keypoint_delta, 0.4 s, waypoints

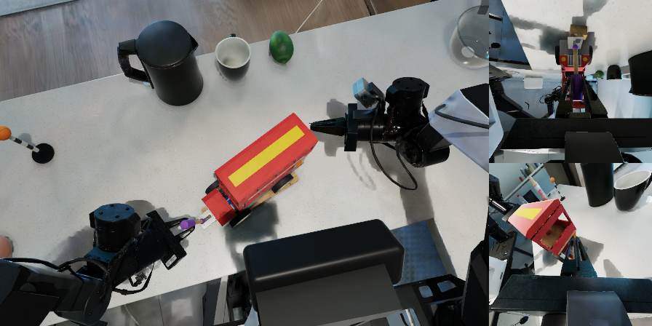R 156 660 261, -96 26 11, 23 49 84, 0. L -116 677 55, 54 72 43, -62 0 78, 17. Camera 816, 0 96 27, 100 0 0

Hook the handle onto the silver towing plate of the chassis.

R500500501500501498499500498 L499506513523499472497501494
